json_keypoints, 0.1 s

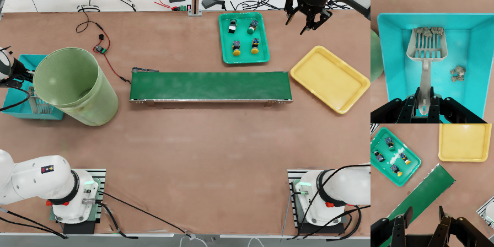R 494 -328 433, 0 0 -100, -71 -70 0, 55. L 467 751 137, 10 -1 -99, 4 100 0, 23. Camera -47 29 1034, 32 2 -95, 0 -100 -2
{"right": {"points": [494.2, -327.2, 552.8, 520.8, -301.1, 432.7, 467.1, -353.9, 432.9]}, "left": {"points": [454.7, 751.6, 256.5, 467.6, 771.8, 137.0, 465.8, 729.3, 137.2]}}

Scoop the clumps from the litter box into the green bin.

{"right": {"points": [494.2, -327.0, 552.6, 520.6, -300.9, 432.5, 467.3, -353.6, 432.7]}, "left": {"points": [453.2, 750.6, 257.7, 465.0, 759.7, 138.2, 464.3, 739.4, 138.3]}}
